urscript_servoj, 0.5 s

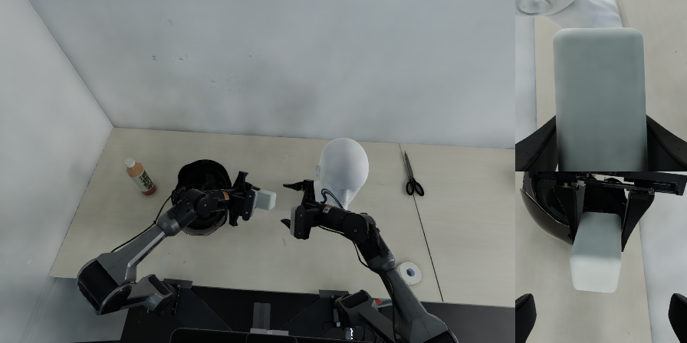R joints 25 62 -57 40 44 -100, 240 -78 305, 46 69 -56, 77 0 64, 98. L joints -36 78 -63 -26 35 91, 277 21 255, 43 -62 -66, -76 15 -63, 51. Camera -85 -1 1012, 52 2 -86, 6 -100 2
servoj([0.4322, 1.0799, -0.9877, 0.7058, 0.7718, -1.7500]) # right
rq_move(0) # right
servoj([-0.6312, 1.3655, -1.0939, -0.4483, 0.6121, 1.5875]) # left
rq_move(123) # left

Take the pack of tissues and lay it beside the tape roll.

servoj([0.4718, 1.1096, -0.9767, 0.7301, 0.6945, -1.7624]) # right
servoj([-0.6285, 1.3707, -1.1243, -0.4664, 0.6068, 1.5997]) # left
rq_move(228) # left
